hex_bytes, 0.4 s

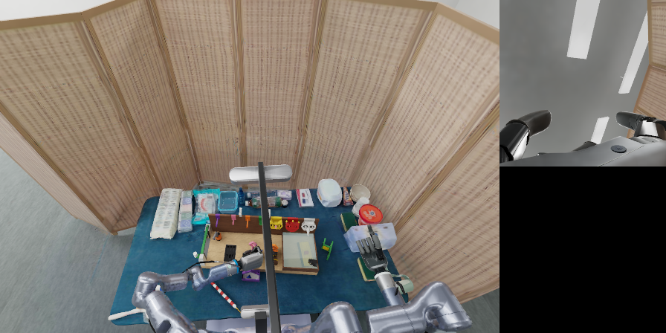R 453 855 448, -5 -84 54, 19 52 83, 68, tips -16 86 133, -23 146 135, -28 81 85, -45 82 78, -63 85 73. L -10 1135 503, -1 64 77, 99 10 -6, 12, tips -6 95 114, 14 113 143, 16 84 79, 34 90 74, 51 88 66. Camera 1252, -2 73 69, 100 2 0

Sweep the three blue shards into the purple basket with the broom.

8008008008008008004E1800800800800800800800800800800800800800800800949874A3472C8328AFFFF800800800800800800800800800800800800800800800
